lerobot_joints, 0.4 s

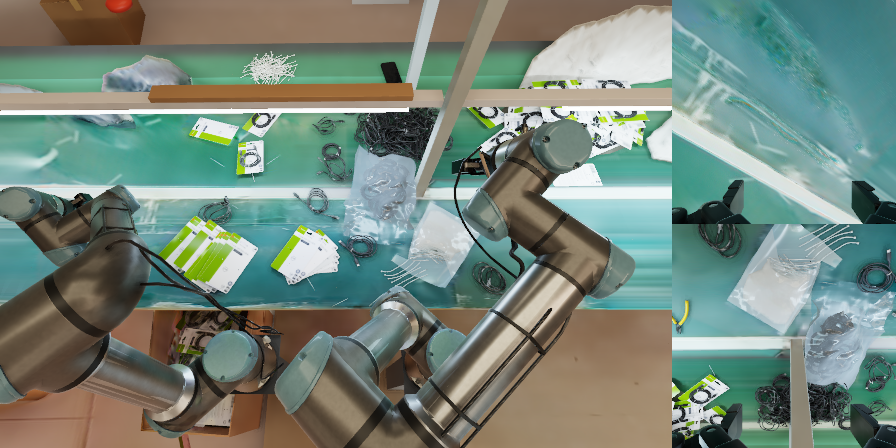R joints 45 -127 111 -96 -70 -41, 376 -316 434, 49 0 -87, 0 100 0, 87. L joints 132 -77 110 -155 -90 1, 392 791 202, 39 35 -85, -66 75 0, 88. Camera -97 -4 1089, 46 2 -89, 1 -100 -1
{"right_j1.pos": 45.1, "right_j2.pos": -127.0, "right_j3.pos": 110.8, "right_j4.pos": -95.7, "right_j5.pos": -69.6, "right_j6.pos": -40.6, "right_grip.pos": 99, "left_j1.pos": 132.0, "left_j2.pos": -76.6, "left_j3.pos": 110.3, "left_j4.pos": -154.8, "left_j5.pos": -90.4, "left_j6.pos": 0.6, "left_grip.pos": 100}

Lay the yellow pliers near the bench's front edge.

{"right_j1.pos": 45.1, "right_j2.pos": -127.0, "right_j3.pos": 110.8, "right_j4.pos": -95.7, "right_j5.pos": -69.6, "right_j6.pos": -40.6, "right_grip.pos": 100, "left_j1.pos": 145.1, "left_j2.pos": -82.1, "left_j3.pos": 109.9, "left_j4.pos": -147.8, "left_j5.pos": -90.6, "left_j6.pos": 1.1, "left_grip.pos": 100}
